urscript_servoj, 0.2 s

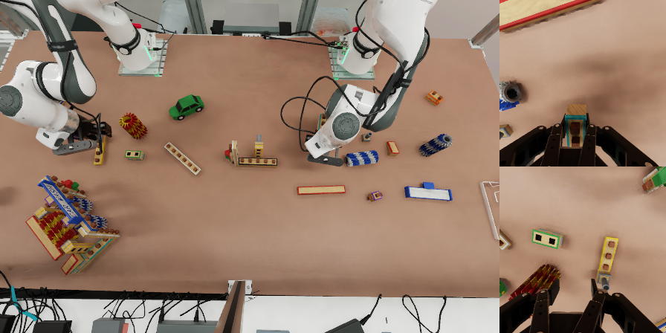R joints 25 9 -28 -136 5 132 -20, 446 -548 118, -20 0 -98, 22 -97 -5, 57. L joints -28 24 4 -122 -4 129 -12, 441 308 55, -27 10 -96, -20 -98 -4, 32. Camera 839 24 935, -32 0 -95, -1 100 0
servoj([0.4430, 0.1518, -0.4871, -2.3677, 0.0822, 2.2984, -0.3525]) # right
rq_move(90) # right
servoj([-0.4974, 0.4261, 0.0615, -2.1243, -0.0736, 2.2429, -0.2122]) # left
rq_move(162) # left

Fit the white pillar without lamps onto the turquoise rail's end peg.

servoj([0.4812, 0.1678, -0.4507, -2.3319, 0.0615, 2.2869, -0.3305]) # right
rq_move(88) # right
rq_move(255) # left
